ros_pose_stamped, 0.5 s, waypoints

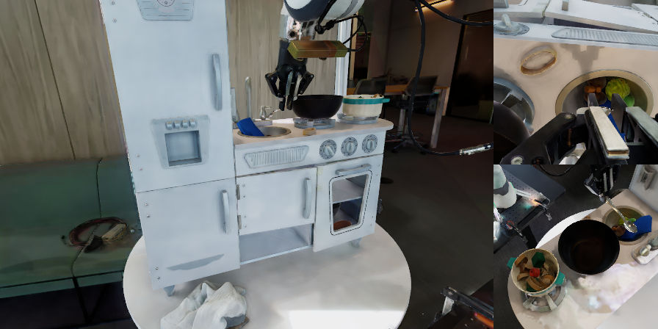R 609 96 88, 28 -4 -96, 10 99 -1, 20. Camera -15 543 176, 84 -43 -32, -47 -88 -4
pose: {position: {x: 0.6094, y: 0.0956, z: 0.0877}, orientation: {x: 0.050, y: 0.988, z: -0.011, w: 0.144}}
gripper: {position: 0.0203}

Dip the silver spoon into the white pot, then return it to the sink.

pose: {position: {x: 0.6044, y: 0.0852, z: 0.0246}, orientation: {x: 0.061, y: 0.985, z: -0.012, w: 0.164}}
gripper: {position: 0.0000}
